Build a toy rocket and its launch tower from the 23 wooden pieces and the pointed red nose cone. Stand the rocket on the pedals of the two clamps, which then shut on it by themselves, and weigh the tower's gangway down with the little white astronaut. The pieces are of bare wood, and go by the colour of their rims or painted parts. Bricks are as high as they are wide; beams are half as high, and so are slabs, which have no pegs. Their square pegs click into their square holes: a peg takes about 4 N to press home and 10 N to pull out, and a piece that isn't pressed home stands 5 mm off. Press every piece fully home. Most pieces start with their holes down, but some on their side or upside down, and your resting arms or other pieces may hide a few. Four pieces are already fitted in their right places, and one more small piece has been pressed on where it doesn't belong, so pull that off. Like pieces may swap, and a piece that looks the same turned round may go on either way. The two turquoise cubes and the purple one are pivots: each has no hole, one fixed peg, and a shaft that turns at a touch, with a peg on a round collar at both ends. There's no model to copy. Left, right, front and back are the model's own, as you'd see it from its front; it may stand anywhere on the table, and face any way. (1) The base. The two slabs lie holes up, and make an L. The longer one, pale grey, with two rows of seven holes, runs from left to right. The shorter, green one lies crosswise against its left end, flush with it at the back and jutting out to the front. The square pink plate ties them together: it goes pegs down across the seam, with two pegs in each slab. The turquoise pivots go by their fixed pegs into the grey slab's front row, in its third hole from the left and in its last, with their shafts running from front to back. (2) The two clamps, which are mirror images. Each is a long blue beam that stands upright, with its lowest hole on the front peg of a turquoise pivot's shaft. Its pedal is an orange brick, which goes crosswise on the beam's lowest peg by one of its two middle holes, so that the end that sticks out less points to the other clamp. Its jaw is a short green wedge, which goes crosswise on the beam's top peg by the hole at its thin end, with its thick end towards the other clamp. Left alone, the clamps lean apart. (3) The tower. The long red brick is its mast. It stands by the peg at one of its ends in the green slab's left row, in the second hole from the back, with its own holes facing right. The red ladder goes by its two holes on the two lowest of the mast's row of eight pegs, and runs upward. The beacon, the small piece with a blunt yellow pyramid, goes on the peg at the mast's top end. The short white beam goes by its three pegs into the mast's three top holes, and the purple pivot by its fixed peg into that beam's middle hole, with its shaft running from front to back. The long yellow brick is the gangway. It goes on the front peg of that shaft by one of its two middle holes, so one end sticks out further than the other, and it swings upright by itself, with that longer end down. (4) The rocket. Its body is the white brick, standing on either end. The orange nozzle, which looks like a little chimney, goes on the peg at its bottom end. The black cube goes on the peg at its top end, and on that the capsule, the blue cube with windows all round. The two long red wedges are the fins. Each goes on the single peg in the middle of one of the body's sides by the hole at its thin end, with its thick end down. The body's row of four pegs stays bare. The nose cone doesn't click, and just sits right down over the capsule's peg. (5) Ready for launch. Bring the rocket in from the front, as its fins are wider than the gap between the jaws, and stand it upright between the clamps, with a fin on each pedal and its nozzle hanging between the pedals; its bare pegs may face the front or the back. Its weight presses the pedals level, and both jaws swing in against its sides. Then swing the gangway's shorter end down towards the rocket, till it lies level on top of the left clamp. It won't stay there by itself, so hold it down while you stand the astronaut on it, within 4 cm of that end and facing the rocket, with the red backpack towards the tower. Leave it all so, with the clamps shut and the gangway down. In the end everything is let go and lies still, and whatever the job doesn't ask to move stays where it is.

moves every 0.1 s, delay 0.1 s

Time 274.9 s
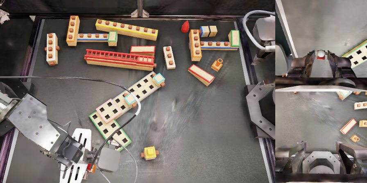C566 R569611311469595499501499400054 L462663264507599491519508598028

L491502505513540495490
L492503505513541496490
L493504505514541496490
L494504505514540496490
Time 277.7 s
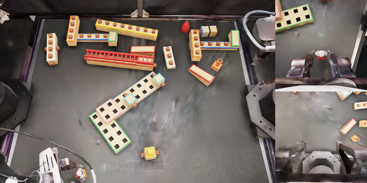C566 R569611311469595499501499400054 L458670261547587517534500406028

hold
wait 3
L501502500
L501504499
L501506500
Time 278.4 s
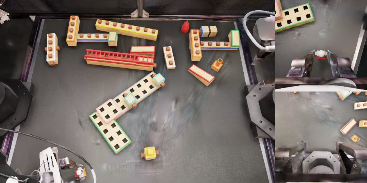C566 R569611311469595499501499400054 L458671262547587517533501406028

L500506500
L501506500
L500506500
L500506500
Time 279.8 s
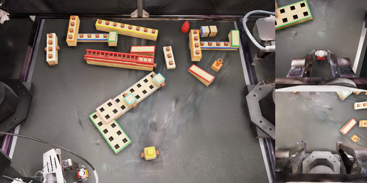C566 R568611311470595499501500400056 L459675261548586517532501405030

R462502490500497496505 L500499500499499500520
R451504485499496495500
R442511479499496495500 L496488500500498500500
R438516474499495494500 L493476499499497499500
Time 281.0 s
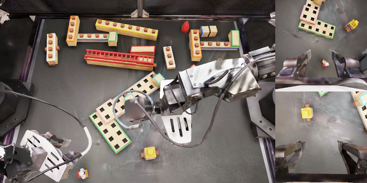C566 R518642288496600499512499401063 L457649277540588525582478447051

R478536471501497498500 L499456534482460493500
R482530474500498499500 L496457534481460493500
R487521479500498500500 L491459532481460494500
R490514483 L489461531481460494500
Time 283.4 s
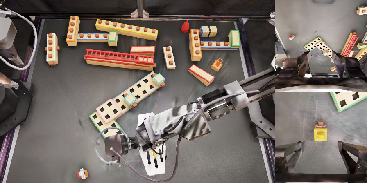C566 R509660276500600500516500401063 L429611311532595500500500600051

hold
L502499500
hold
hold
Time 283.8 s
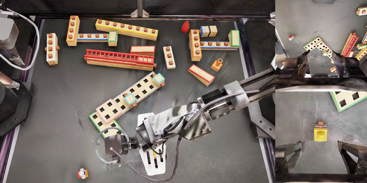C566 R509660276500600500516500401063 L430611311531595500499500600051

hold
hold
L500498500
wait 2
R501509500501499499500
R500517500
R501517500
R503522501
R506525502501499497500
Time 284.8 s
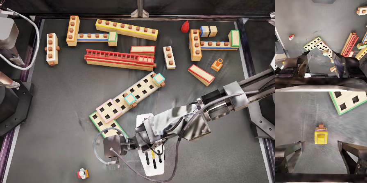C566 R507661276498600499516500401063 L430611311531595500499500600051

R507527502501499496500
R506524502501500497500
R506522503501500496500
R506521502501500496500
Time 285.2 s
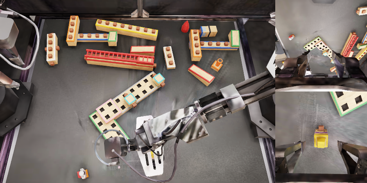C566 R507665276498600499516499401063 L430611311531595500499500600051

R507522503501500496500
R506522503501500497500
R507522503501499497500
R507518504502500496500
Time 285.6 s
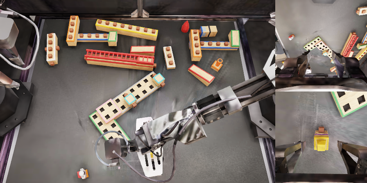C566 R507667276498600499516499401063 L430611311531595500499500600051

R507515503502500496500
R507514503501500496500
R506512502501500497500
R505511503501500497500
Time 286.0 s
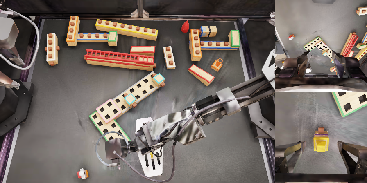C566 R508669276498600499516500401063 L430611311531595500499500600051

R505509503
R503507502
R502504502
R502502501
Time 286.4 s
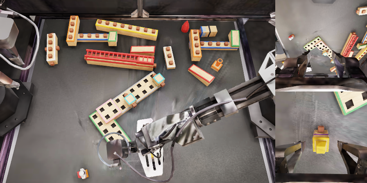C566 R509671276501600500517500401063 L430611311531595500499500600051

hold
hold
hold
hold
R500499499500500500460
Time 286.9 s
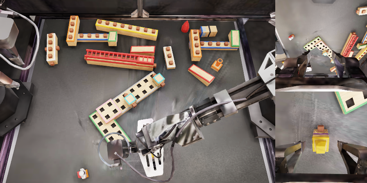C566 R509672276501600500517500401063 L430611311531595500499500600051

R499500500500500500460
R499500500500499500460
R499499500500500501470
R499499499500500501471
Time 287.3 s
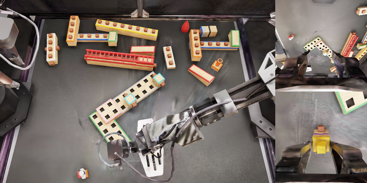C566 R509672276501600500517500401030 L430611311531595500499500600051

R500500500500500500471
hold
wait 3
R501488503500499500490 L503502504504505503513
R502476507500498499490 L505504508509509506513
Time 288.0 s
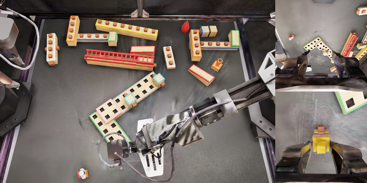C566 R509672276501600500517500401030 L430611311531595500500500600054

R511462519499493498490 L509505515515514510507
R516451531497489498490 L512505519519518513500
R531456547494485496490 L516505521523523516500
R544467556493482494490 L519504521525525518500
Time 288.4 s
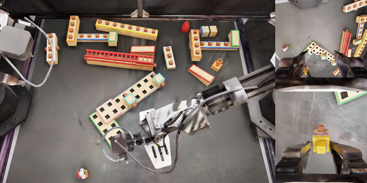C566 R515662283506600499529497404030 L433613317520597514520482596063

R554470544491494489490 L522502519526527519500
R560469529489507485490 L524500517526528520500
R554465505491521481490 L528497514526528520500
R545462491495531479490 L530496511526527520500
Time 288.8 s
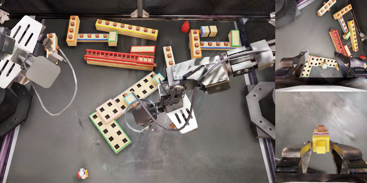C566 R532652297521597489531483406030 L441615324505592540557465575063

R540461483498534476490 L532494506526526520500
R537458482500533475490 L533492504526526520500
R535452484502532474490 L536491498526526520500
R534448485503531473490 L537490494527525520500
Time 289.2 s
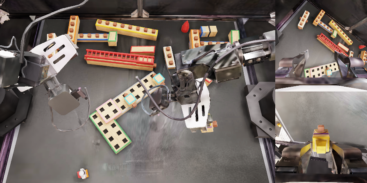C566 R547639291542588476484481403030 L452614326501576565586466538063

R533443483502529472490 L538489488528525520500
R532439483501529471490 L539488483528524520500
R514441476487525480490 L539488476529523520500
R496445471473524489490 L539488471529523520500
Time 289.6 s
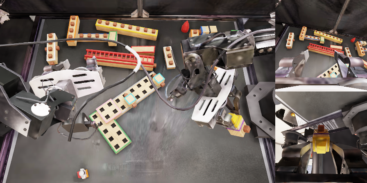C566 R558621285558571459445498417030 L466612322507551586599486501063

R478448471464523500490 L538489463530522519500
R469449475462523505490 L537489457531521518500
R462447483462523509490 L535491449532520517500
R459444491462524511490 L532493443533520517500
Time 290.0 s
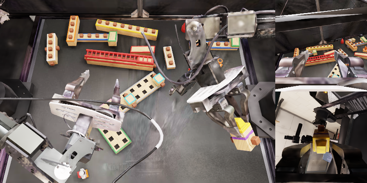C566 R551605275542546422424470442030 L480611309522521595595517474063

R457440503463525513490 L526494439532518514500
R456437511463526513490 L522495438531517512500
R450445518470530511490 L515497443528514509500
R445453522476534509490 L510496448524511507500
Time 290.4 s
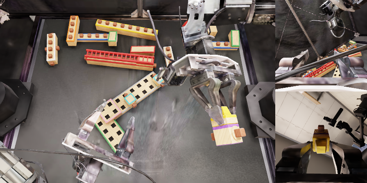C566 R535586276509511401418444486030 L490612288541490591582548468063

R442492513495535502490 L504496460518508504500
R443526503511533495490 L502495469513506502500
R450546500520530492490 L499493482507504500500
R458553500524527491490 L498491491503502499500
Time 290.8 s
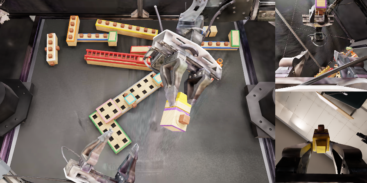C566 R514588280468511406420444521030 L492614275551475582575560472063

R467544506522523495490 L497490496
R473535510520520498490 L497490498
R481523511516516500490 L497489498
R486515509513512501490 L497490498
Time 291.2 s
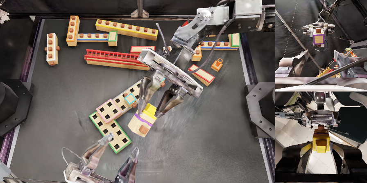C566 R502604283445537425423443528030 L492614274552474581575560472063

R494506504507506501490 L497491500
R499500501502502501490 L498492500
R501496498 L498492500
R502496497 L498494500
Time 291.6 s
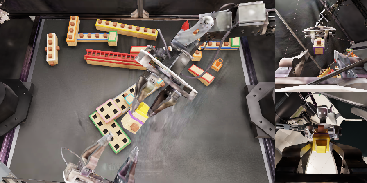C566 R499608285439544433425441530030 L492613274551473581575560473063

R502496497 L499497500
R502495497
R501496497
R501497497
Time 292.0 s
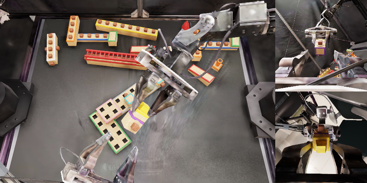C566 R499607285439543433425441530030 L492612273551473581575559472063

R500498498
R500499500
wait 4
L503501508
L505501515499499501500
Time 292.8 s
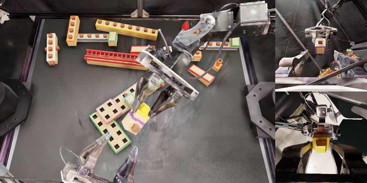C566 R499607284440543433425440529030 L492612274552473581575560472063

L505500513
L507499517
L507499517
L508499517
